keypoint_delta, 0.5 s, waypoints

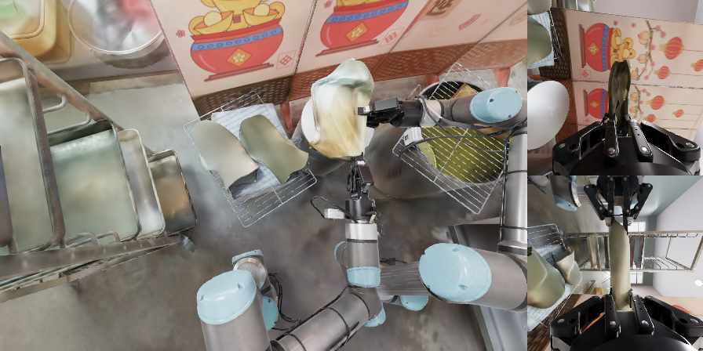R 296 596 314, -100 6 0, -6 -100 0, 29. L 290 598 186, 2 -3 100, -7 -100 -3, 20. Camera 1302, 6 97 22, 100 -6 0

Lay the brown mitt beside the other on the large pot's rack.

R500500501499473500503531499 L500500500497460499503540501
